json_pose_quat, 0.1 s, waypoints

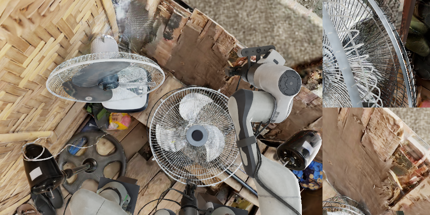R 692 -120 477, 37 19 -91, 36 -93 -5, 68. L 180 -54 218, 61 6 -79, -79 16 -59, 3. Camera 330 120 1469, 14 3 -99, 22 -98 0
{"right": {"position": [0.692, -0.120, 0.477], "rotation": [0.063, -0.962, -0.171, -0.204], "gripper": 0.068}, "left": {"position": [0.180, -0.054, 0.218], "rotation": [0.263, -0.622, 0.714, -0.187], "gripper": 0.003}}

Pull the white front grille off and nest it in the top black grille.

{"right": {"position": [0.706, -0.123, 0.481], "rotation": [0.041, -0.962, -0.167, -0.211]}, "left": {"position": [0.189, -0.057, 0.190], "rotation": [0.272, -0.604, 0.726, -0.186], "gripper": 0.000}}
